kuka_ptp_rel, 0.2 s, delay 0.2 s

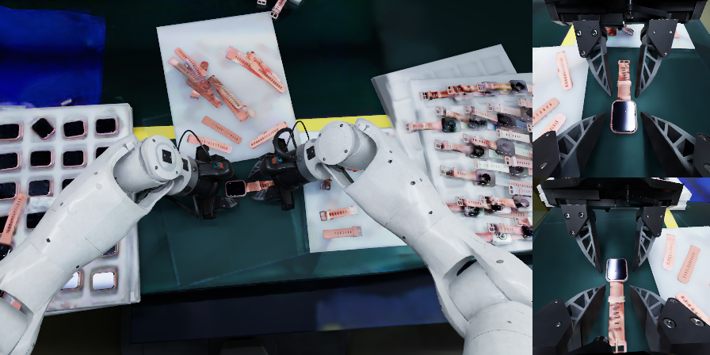R joints -61 -58 39 -75 -1 9 60, 380 -39 13, -5 64 -77, 100 8 0, 36. L joints 63 -59 -38 -83 3 26 -52, 376 14 12, 5 -57 -82, -100 -9 0, 53. Camera 143 4 851, 29 -7 -95, -5 -100 6

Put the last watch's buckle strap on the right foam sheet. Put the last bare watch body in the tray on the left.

R: GRIP(0.0)
L: PTP_REL {A1 -0.26, A2 -0.15, A3 0.18, A4 0.34, A5 0.13, A6 -0.34, A7 -0.31}
L: GRIP(11.0)
